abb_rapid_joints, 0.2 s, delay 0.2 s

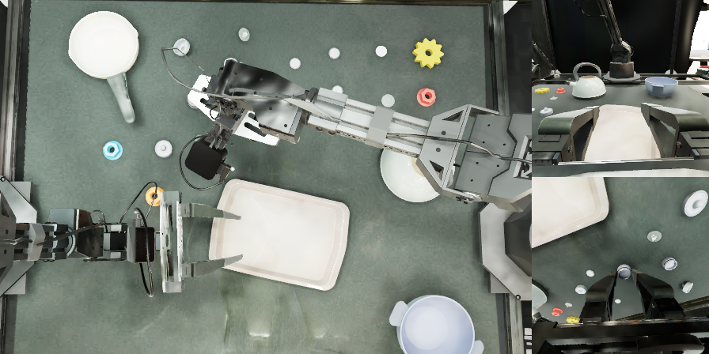R joints -20 44 -32 -1 79 -80, 191 29 40, -1 -3 -100, 50 87 -3, 25. L joints -2 27 59 -1 -90 1, 1 42 96, 1 -100 8, -100 -1 0, 51. Camera 7 17 856, 11 -3 -99, 0 -100 3
T_ROB_R: MoveAbsJ [-20.0,44.2,-31.8,-1.1,78.8,-80.3], vmax, fine, tool0;
T_ROB_R: g_MoveTo 25.3;
T_ROB_L: MoveAbsJ [-1.8,27.3,59.3,-1.1,-89.6,0.9], vmax, fine, tool0;
T_ROB_L: g_MoveTo 51.0;

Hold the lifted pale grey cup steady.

T_ROB_R: MoveAbsJ [-12.2,26.4,-16.2,-1.0,79.3,-85.4], vmax, fine, tool0;
T_ROB_R: g_MoveTo 0.0;
